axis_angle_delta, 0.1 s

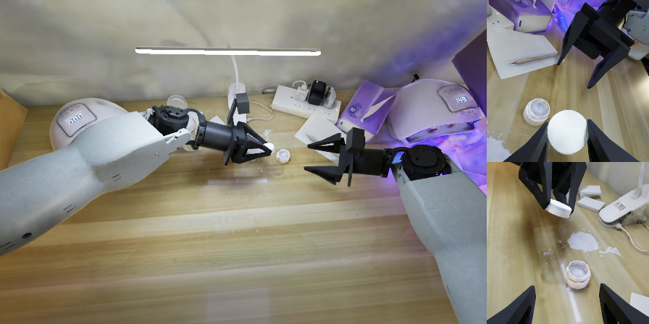R 519 -253 71, 26 90 -35, 96 -26 3, 55. L 536 -142 91, -9 -93 -35, -88 -9 46, 32. Camera 309 -84 559, 38 -1 -92, -3 -100 1

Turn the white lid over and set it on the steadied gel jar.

right position: 1.4 -0.7 -0.7; rotation: -0.81 0.32 0.50 5.0; gripper: 5.5
left position: 0.8 0.1 -0.7; rotation: 0.38 -0.87 -0.32 9.2; gripper: 2.4
